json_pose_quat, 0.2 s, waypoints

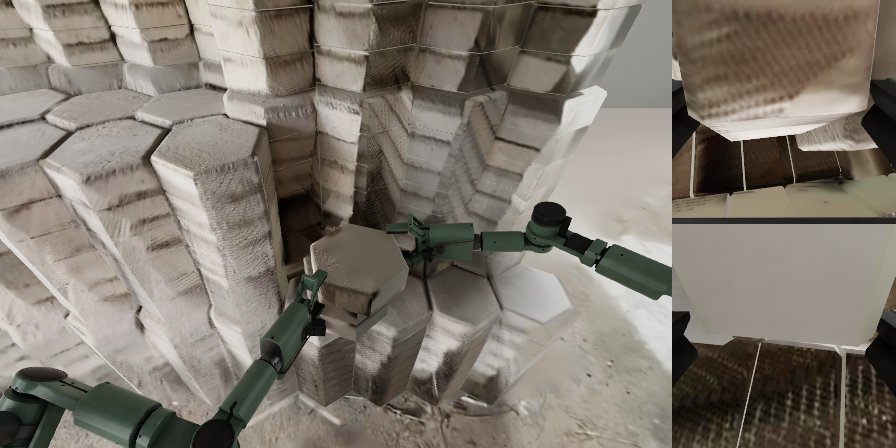R 657 -160 696, 23 95 -19, 4 19 98, 75. L 525 5 698, 88 -43 -20, -18 9 -98, 75. Base. Head -4 42. Camera 103 -7 1254, 75 -4 -66, -5 -100 0
{"right": {"position": [0.657, -0.160, 0.696], "rotation": [0.078, 0.091, 0.767, 0.630], "gripper": 0.075}, "left": {"position": [0.525, 0.005, 0.698], "rotation": [0.336, -0.409, 0.658, -0.536], "gripper": 0.075}, "base": [0.000, 0.000, 0.000], "head": [-0.070, 0.733]}

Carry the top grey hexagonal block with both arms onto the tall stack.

{"right": {"position": [0.659, -0.156, 0.696], "rotation": [0.086, 0.084, 0.731, 0.672]}, "left": {"position": [0.530, 0.003, 0.697], "rotation": [0.357, -0.387, 0.628, -0.573]}, "head": [-0.068, 0.731]}
